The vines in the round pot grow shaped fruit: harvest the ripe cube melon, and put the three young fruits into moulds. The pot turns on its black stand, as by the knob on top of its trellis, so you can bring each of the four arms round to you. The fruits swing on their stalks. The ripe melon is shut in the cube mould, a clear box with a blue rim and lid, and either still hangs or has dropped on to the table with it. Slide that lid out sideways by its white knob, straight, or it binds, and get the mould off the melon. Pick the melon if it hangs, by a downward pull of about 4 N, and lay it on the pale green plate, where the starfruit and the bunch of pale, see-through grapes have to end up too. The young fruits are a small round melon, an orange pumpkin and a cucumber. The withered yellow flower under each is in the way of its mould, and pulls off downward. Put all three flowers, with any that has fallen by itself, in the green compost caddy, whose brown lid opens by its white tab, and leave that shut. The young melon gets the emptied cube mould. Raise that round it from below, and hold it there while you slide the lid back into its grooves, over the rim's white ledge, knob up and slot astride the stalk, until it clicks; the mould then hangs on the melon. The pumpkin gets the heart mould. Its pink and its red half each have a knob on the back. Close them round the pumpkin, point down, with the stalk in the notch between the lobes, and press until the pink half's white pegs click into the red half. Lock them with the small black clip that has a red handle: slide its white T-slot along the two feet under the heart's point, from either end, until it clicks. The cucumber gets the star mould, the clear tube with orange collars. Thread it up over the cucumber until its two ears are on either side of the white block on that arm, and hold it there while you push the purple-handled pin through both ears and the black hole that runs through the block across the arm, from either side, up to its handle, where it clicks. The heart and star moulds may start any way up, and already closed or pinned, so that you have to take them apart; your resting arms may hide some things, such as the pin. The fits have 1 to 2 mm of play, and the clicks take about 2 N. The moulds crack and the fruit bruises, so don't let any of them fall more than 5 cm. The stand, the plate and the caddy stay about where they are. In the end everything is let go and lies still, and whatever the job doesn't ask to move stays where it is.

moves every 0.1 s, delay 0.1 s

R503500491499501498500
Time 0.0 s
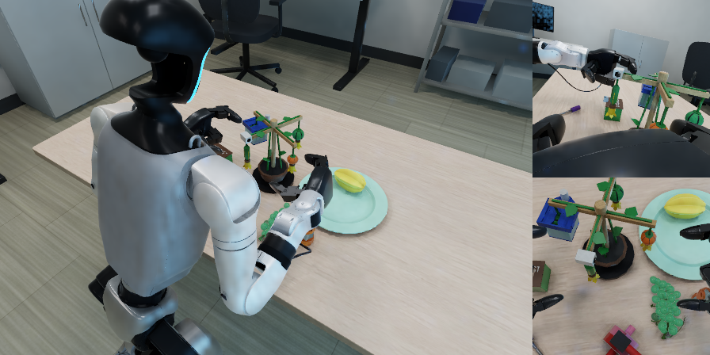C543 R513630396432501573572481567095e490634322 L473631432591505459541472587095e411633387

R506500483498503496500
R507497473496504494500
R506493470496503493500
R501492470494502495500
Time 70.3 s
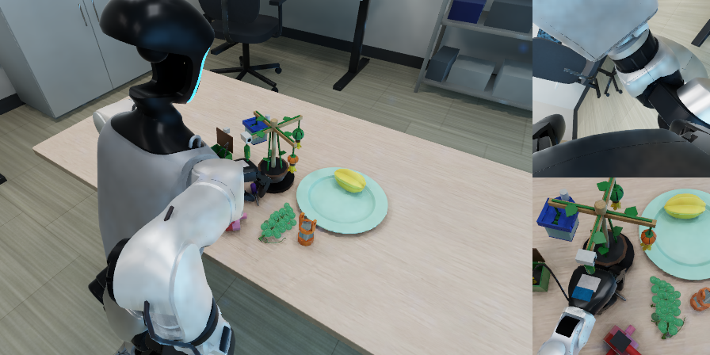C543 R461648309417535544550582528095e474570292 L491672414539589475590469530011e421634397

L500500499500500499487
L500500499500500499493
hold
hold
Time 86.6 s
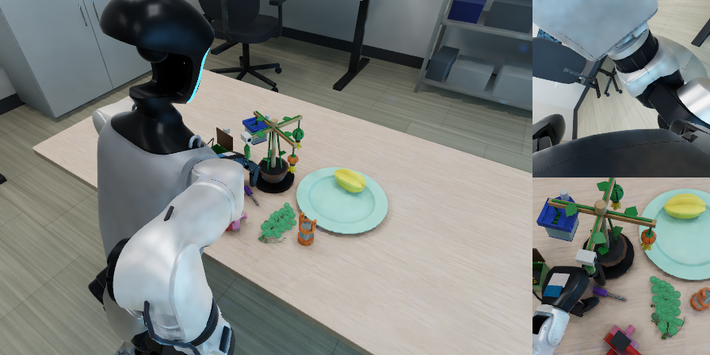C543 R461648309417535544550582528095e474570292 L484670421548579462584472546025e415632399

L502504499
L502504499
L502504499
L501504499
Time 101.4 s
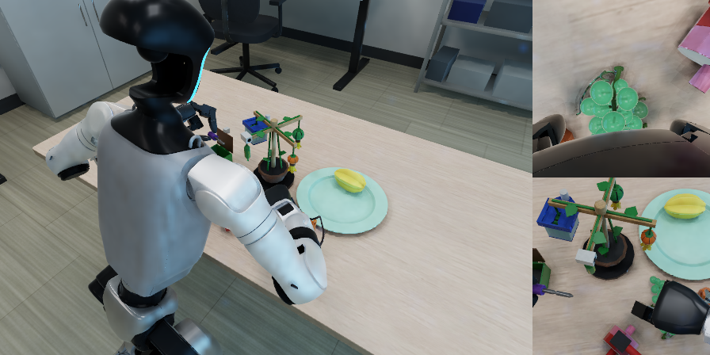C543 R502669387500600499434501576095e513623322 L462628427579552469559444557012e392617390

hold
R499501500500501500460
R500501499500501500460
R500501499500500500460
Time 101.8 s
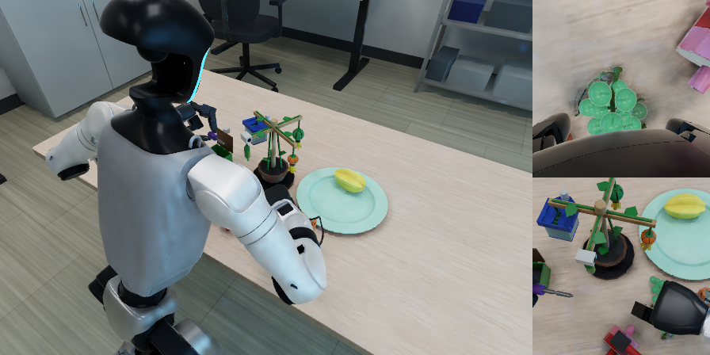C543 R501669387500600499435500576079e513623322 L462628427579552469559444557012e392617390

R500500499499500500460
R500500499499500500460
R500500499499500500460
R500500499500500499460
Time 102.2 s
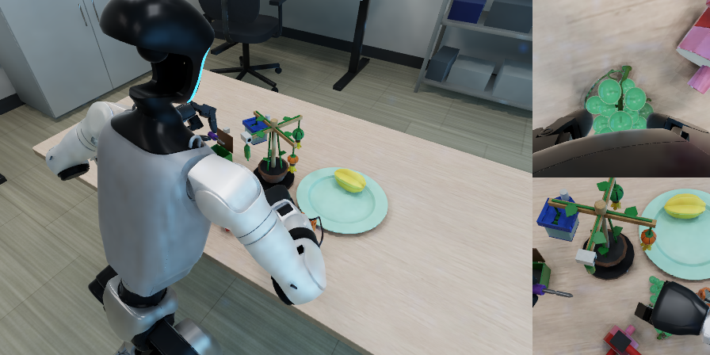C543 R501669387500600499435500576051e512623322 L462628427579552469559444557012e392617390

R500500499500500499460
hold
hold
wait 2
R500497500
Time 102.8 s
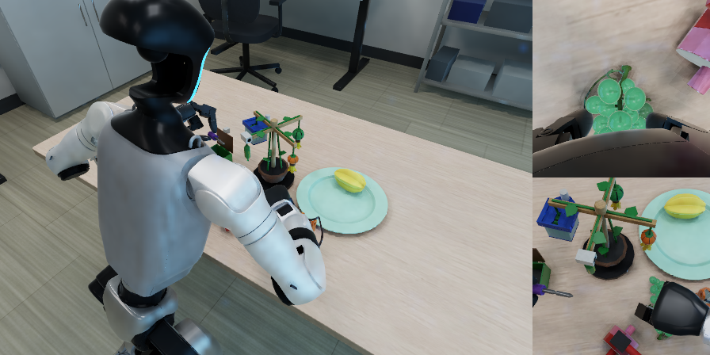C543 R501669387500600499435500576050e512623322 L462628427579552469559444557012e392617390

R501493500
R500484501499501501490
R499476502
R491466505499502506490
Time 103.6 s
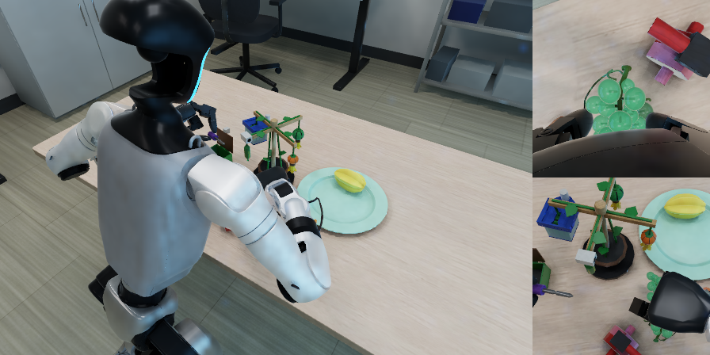C543 R497654388491600496438498578050e514622322 L462628427579552469559444557012e392617390

R493460491500502506490
R501465483500503502490
R506468478499504499490
R517474474497507495490
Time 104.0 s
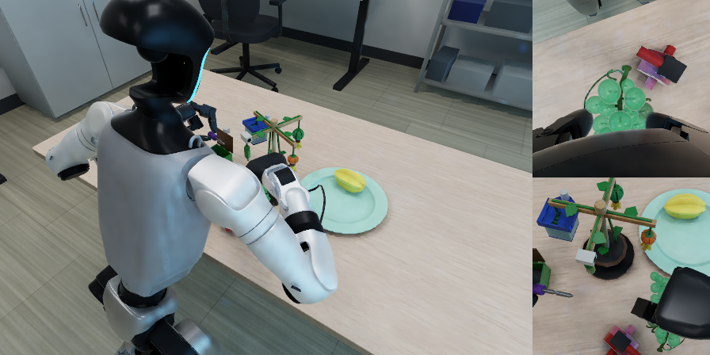C543 R496642384486599495440496580050e516618319 L462628427579552469559444557012e392617390

R523477475497510494490
R522483481498509495490
R526487495500510495490
R531490507502511495490e502500503
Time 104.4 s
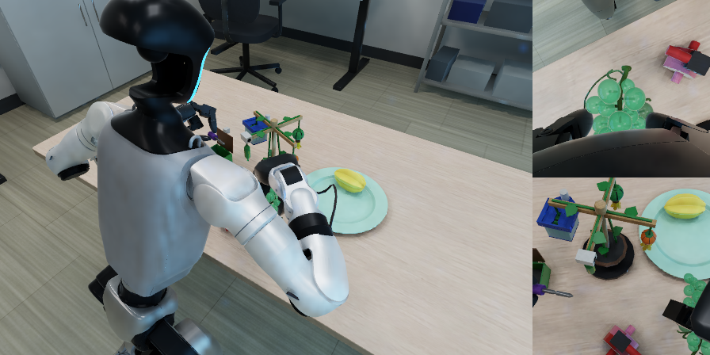C543 R502635376491599491448503585050e517610311 L462628427579552469559444557012e392617390

R538495514503513495490e503505509
R541499517504514495490
R540501516504513495490
R540504516504512495490
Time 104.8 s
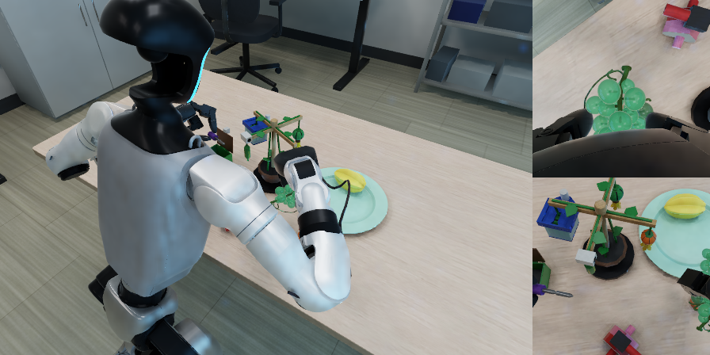C543 R513633380495600496460502592050e518611313 L462628427579552469559444557012e392617390

R540506516505512495490
R541507516505511495490
R541510516505510495490
R541512516505510495490
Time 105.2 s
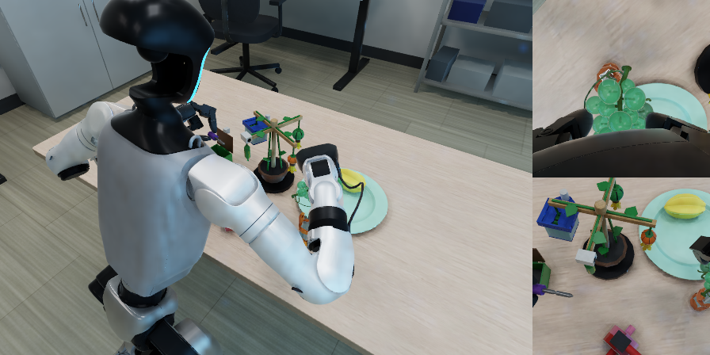C543 R526635386500600502472498596050e519612317 L462628427579552469559444557012e392617390

R540514515504509496490
R537518515503508497490
R535522516502507497490
R528522514501505498490
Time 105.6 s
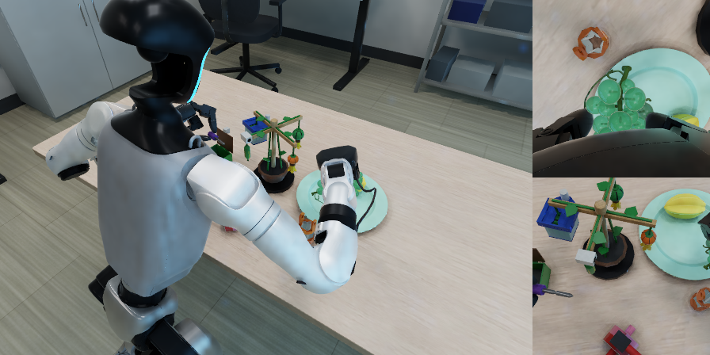C543 R538641392504600506482495598050e520615323 L462628427579552469559444557012e392617390

R525525514499503498490
R522528515498502498490
R517524512
R515525510496500498490
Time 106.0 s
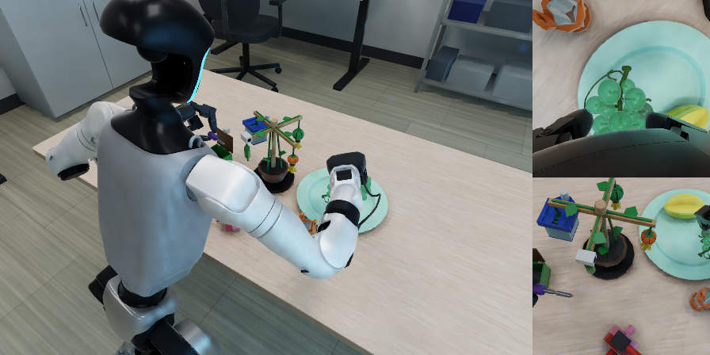C543 R545650397505600506485495599050e521617330 L462628427579552469559444557012e392617390

R513523511496499498490
R511521512497498498490
R508520506497499498490
R506517503
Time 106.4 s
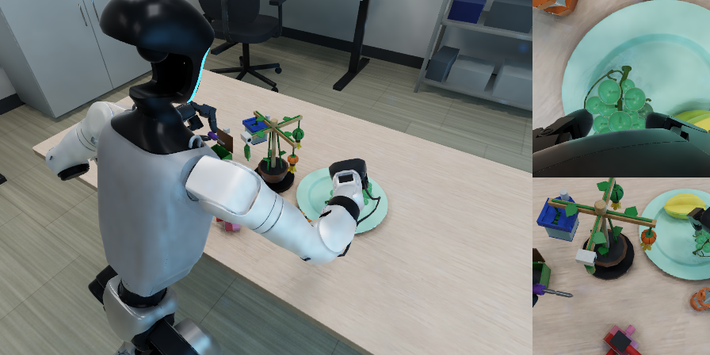C543 R548659401507600501483500599050e521618338 L462628427579552469559444557012e392617390

R505513504
R505509504
R505504504
R504503503
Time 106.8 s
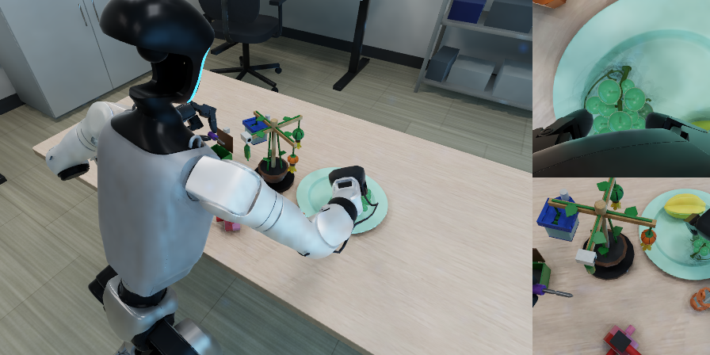C543 R549665401507600499483502599050e520619341 L462628427579552469559444557012e392617390

R503503504
R502504504501499499490
R503504504
R503502504
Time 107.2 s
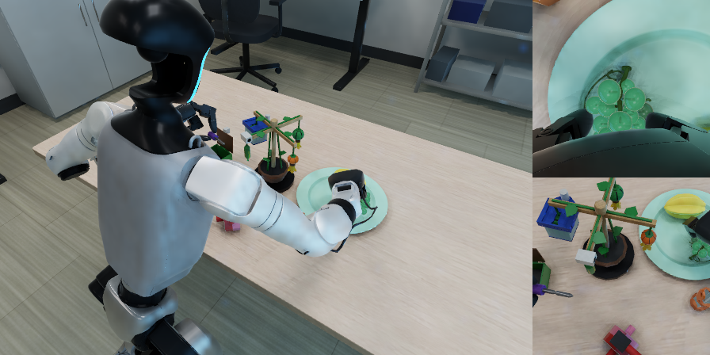C543 R549667401507600500483501599050e520619342 L462628427579552469559444557012e392617390

R502502502
R501502500
hold
hold
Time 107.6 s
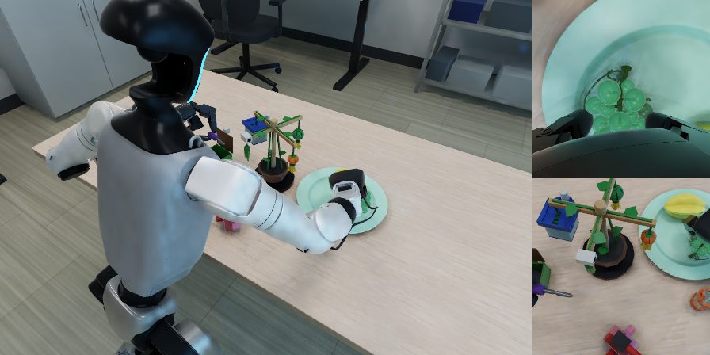C543 R549667402508600502483500598050e520619343 L462628427579552469560444557012e392617390

hold
hold
R501501500499500500527
R501501500499500500527
R501501500499500500523
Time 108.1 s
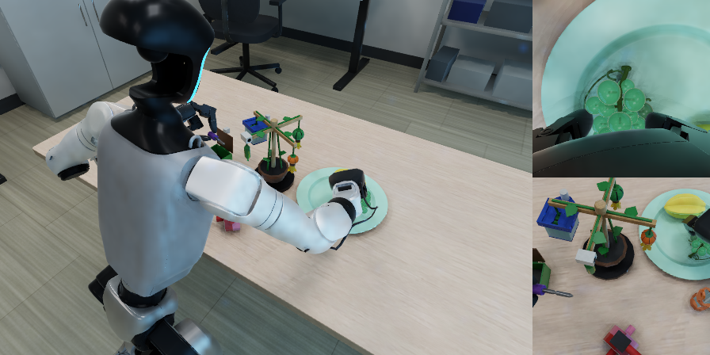C543 R549668402508600501483501598053e520619343 L462628427579552469560444557012e392617390

R501498501500500500514
R501498501500500499509
R501497502500500499507
R501497502501500499506
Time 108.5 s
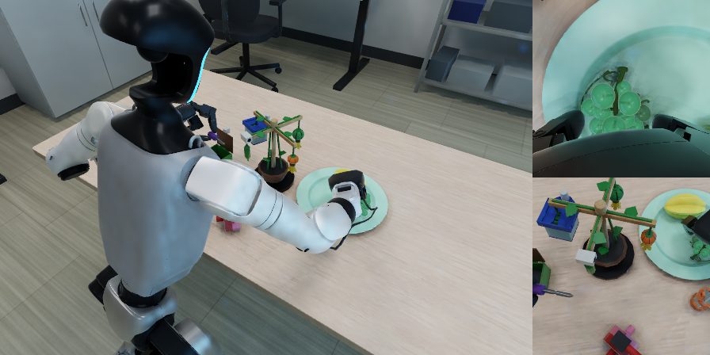C543 R549668401508600500482502598065e520619343 L462628427579552469560444557012e392617390

R502497501501500500505
R501497502501500500505
R502497502501500500505
R502497501
R502497501
R502497502
R502497501
R502497501
R502497502
R502497502
R502497501
R502497502
R502497502
R502497502
R502497502
R502497502
R502497502
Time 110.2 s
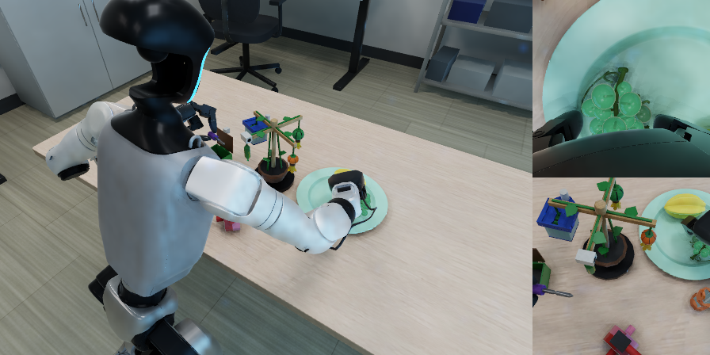C543 R549668401508600500482502598067e520619343 L462628427579552469560444557012e392617390

R502497502
R501498501
R501498501
R501498501
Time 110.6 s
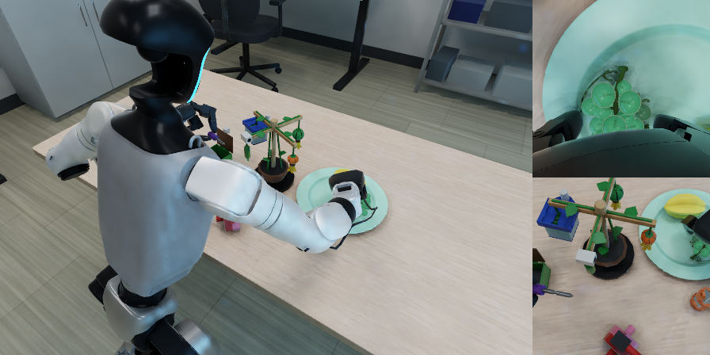C543 R549668401508600500483502598067e520619344 L462628427579552469560444557012e392617390

R501498501
R500498501
R500498501
R501498501
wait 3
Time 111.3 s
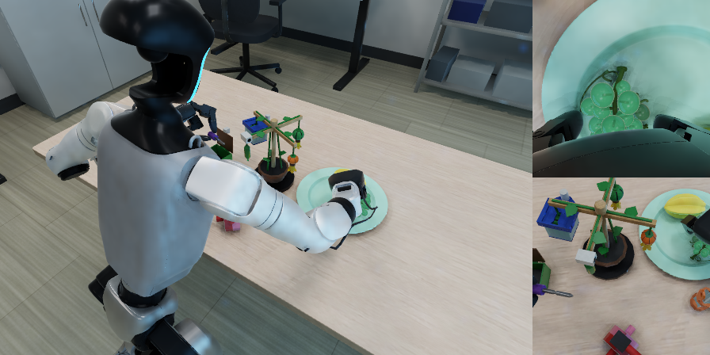C543 R549668402508600500482502598067e520619343 L462628427579552469560444557012e392617390

hold
R501493501
R501488501
R499476501
R497468499
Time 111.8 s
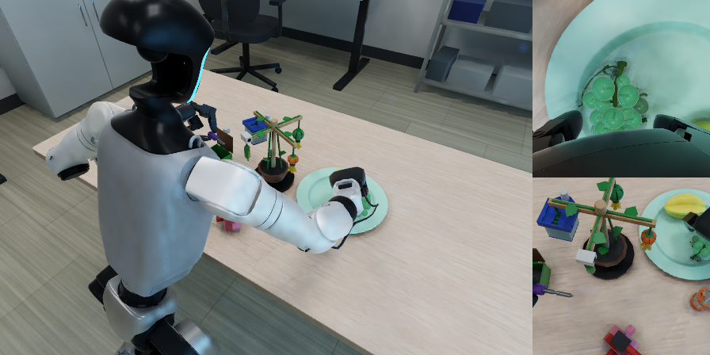C543 R550665402510600500482502598067e520618342 L462628427579552469560444557012e392617390

R489463502506501505496
R481462506512502508500
R475465506516503511489
R476466505518504512490
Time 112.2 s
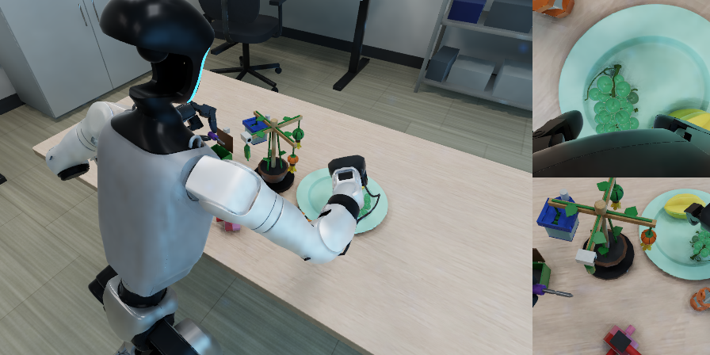C543 R546655402504600506483495598066e521618336 L462628427579552469560444557012e392617390

R476466503518505514482
R476466501518505514486
R474466499517504515481
R473467498517503515486
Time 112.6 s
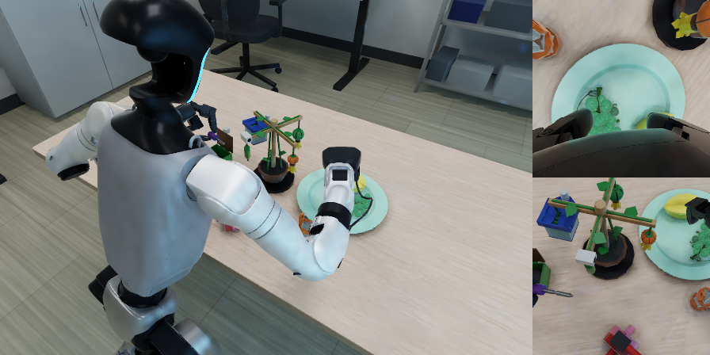C543 R537645402490596525491474596049e518621330 L462628427579552469560444557012e392617390

R473469498516503516481
R472471499515503517486
R473474501514504518481
R474476502513504518486
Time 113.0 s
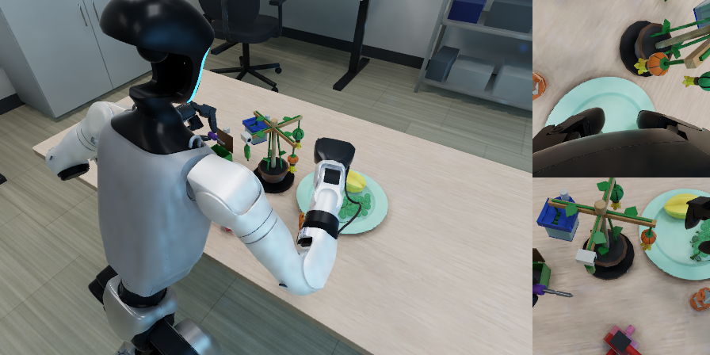C543 R528635402474586543502456590028e513624326 L462628427579552469560444557012e392617390

R476480504511504518484
R477483505510504518489
R477487507509504519486
R477489509509504520491
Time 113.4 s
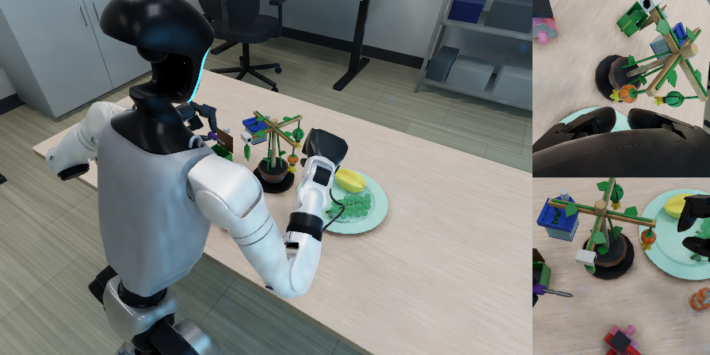C543 R521627405460572557517445582008e507629328 L462628427579552469560444557012e392617390

R476492513508503520500
R474493515507502520500
R473492516507501520500
R474490515507501518500
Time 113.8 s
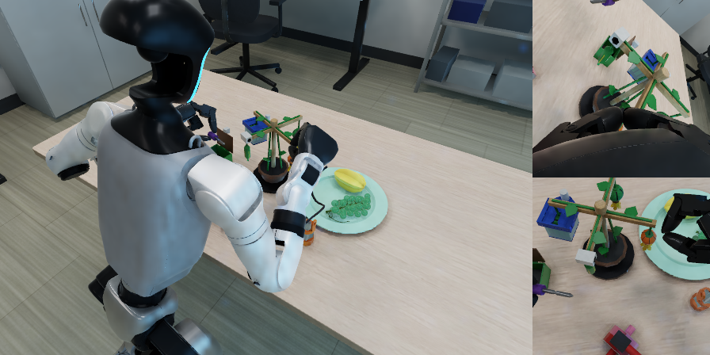C543 R513624409448554566535443575000e501633333 L462628427579552469560444557012e392617390

R480493511504500514500
R482499509503499511500
R483504508503499509500
R483506507503499509500
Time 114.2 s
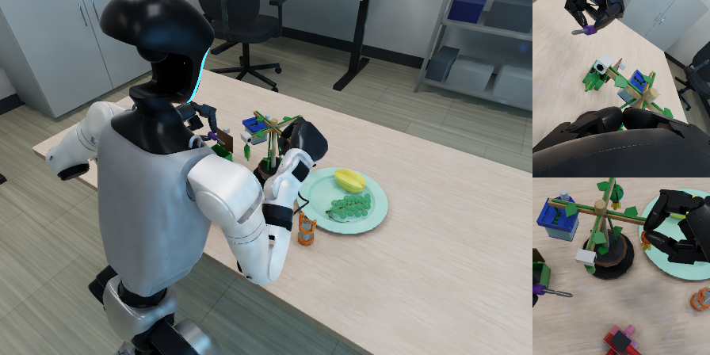C543 R508622413442542570545445570000e496635337 L462628427579552469560444557012e392617390

R487509504501499506500
R490509501500498503500
R492510500
R492510500
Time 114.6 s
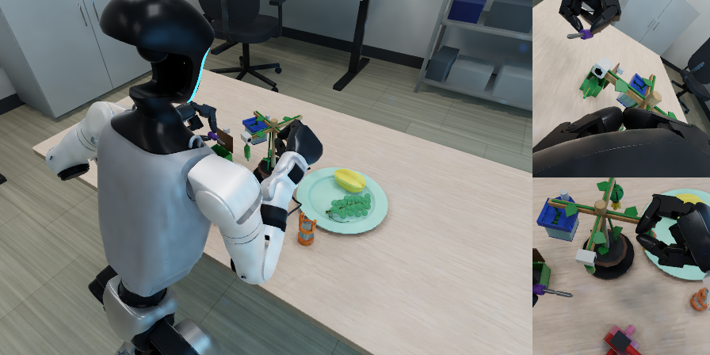C543 R506624415440538571548446569000e494635337 L462628427579552469560444557012e392617390

R493510500
R493508500
R493505500
R493503499
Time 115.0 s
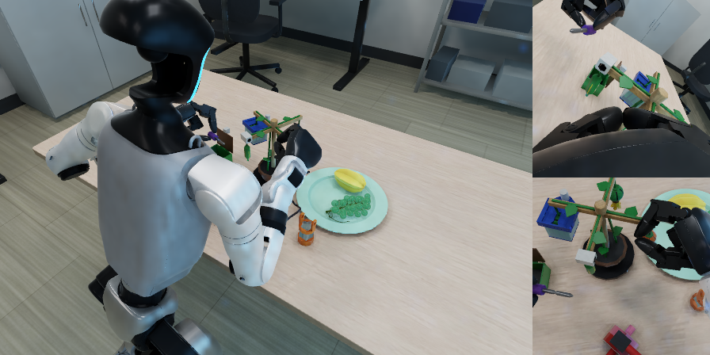C543 R506626415440537571548446569000e493635337 L462628427579552469560444557012e392617390

R493502499
R493502499
R493501499
R493501499
R493501499
R493501499
R493501499
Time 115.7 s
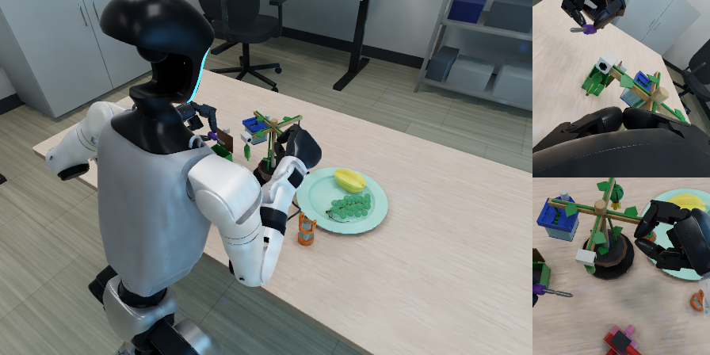C543 R506627415440537571548447569000e493635336 L462628427579552469560444557012e392617390

R494500500
R497500500
hold
hold
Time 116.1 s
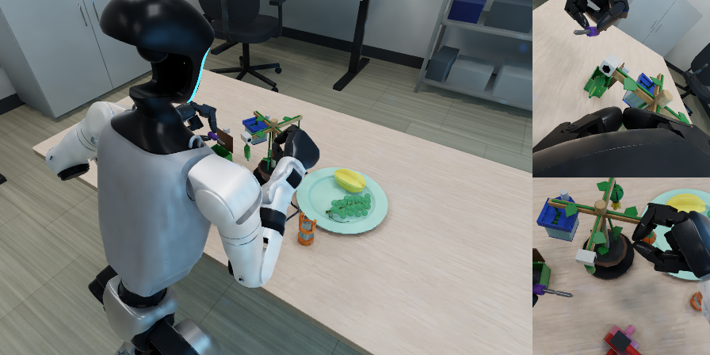C543 R505627415439537570548447570000e493636336 L462628427579552469560444557012e392617390

R499503500
R499506500
R499508500
R501509501
R502508503
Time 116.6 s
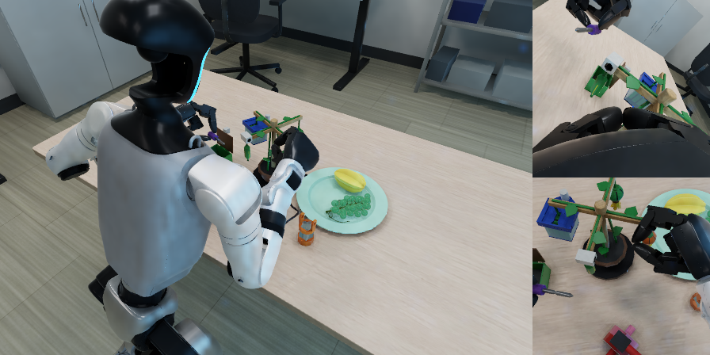C543 R505629415439537570548447570000e492636335 L462628427579552469560444557012e392617390

R502507503
R505503503
R508500504
R509499504
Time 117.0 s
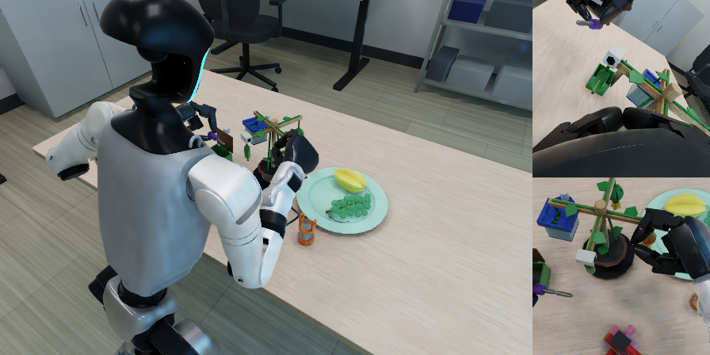C543 R505631415438537569548447570000e493636336 L462628427579552469560444557012e392617390

R509500504
R508500503
R509500503500499500500
R510500503
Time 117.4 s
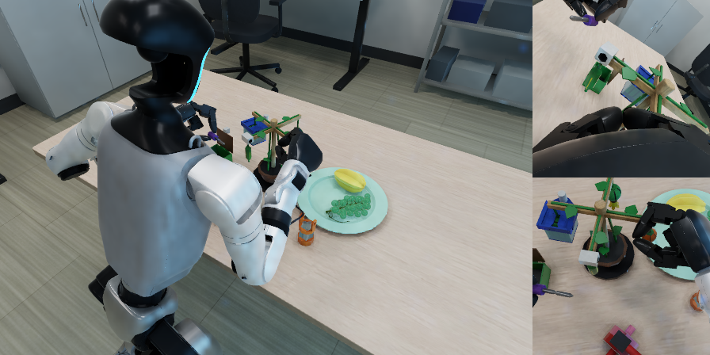C543 R507631417438536569547447570000e495635337 L462628427579552469560444557012e392617390

R511500504
R511500504500499500500
R509501503
R509501502
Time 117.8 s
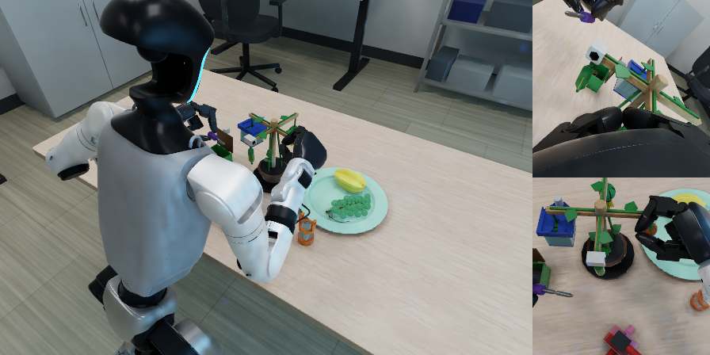C543 R510630418436536568546446571000e497634338 L462628427579552469560444557012e392617390

R510501502499499500500
R512501503
R512501503
R510501502
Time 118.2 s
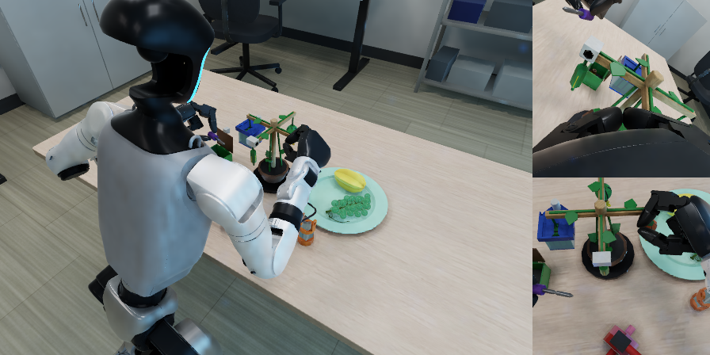C543 R512630419435536567544446572000e499634340 L462628427579552469560444557012e392617390

R508501501
R506501500
R503499498
R502498495
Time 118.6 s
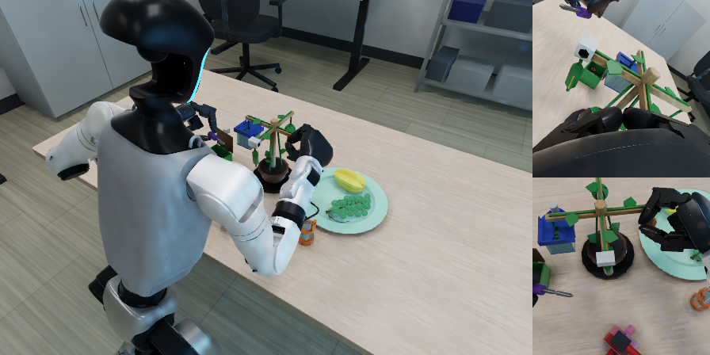C543 R513630420435536567544446572000e500633340 L462628427579552469560444557012e392617390

R501497495
R501494497
R502492499
R502491499
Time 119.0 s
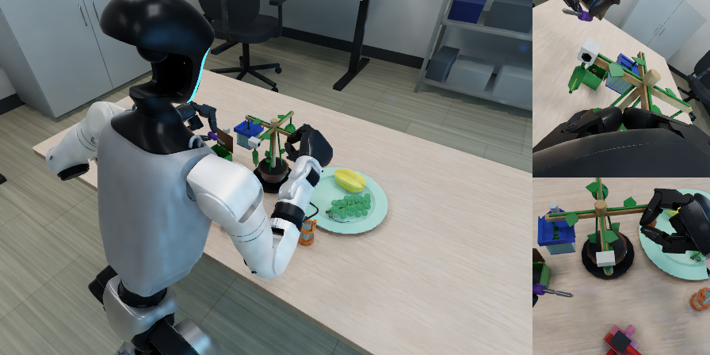C543 R513629418435536567545447572000e500634339 L462628427579552469560444557012e392617390

R503491500
R503492500
R503495501
R503497500
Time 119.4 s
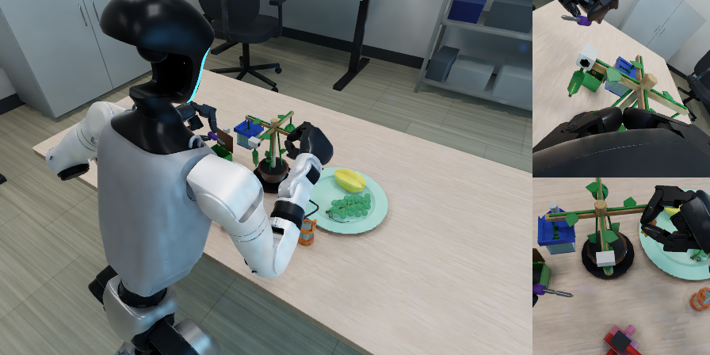C543 R513628418435536567545448572000e500633340 L462628427579552469560444557012e392617390

R503497500
R503497500
R503497501
R503498501
R502498500
R502498500
R502498500
R502498500
R502498500
R502498500
R502498500
R502499501
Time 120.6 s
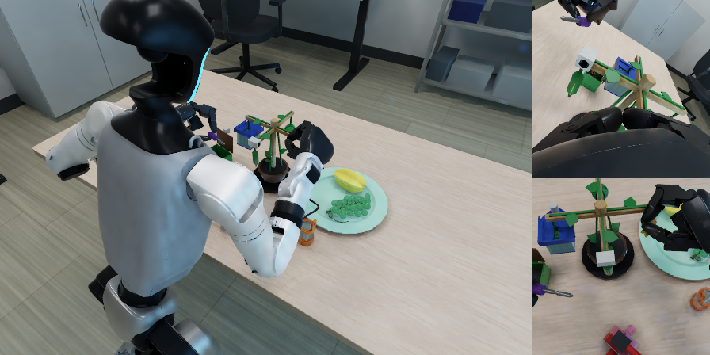C543 R513627418435536567545448572000e500633340 L462628427579552469560444557012e392617390

R502499501
R502499501
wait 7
R500494499
R500488498
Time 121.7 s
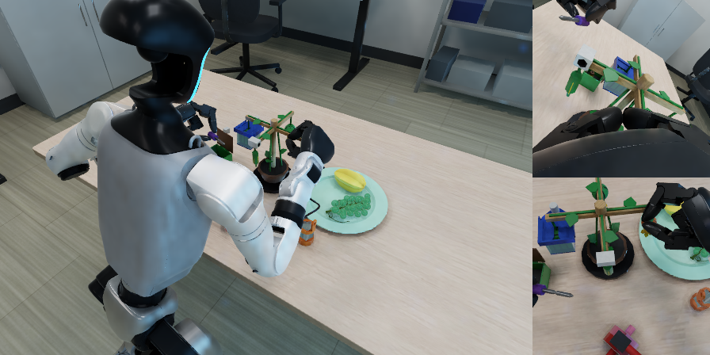C543 R513627418435536567545447572000e500633340 L462628427579552469560444557012e392617390

R505496486499500504514
R510508474497501507513
R509511476497501507511
R508510474498501507522
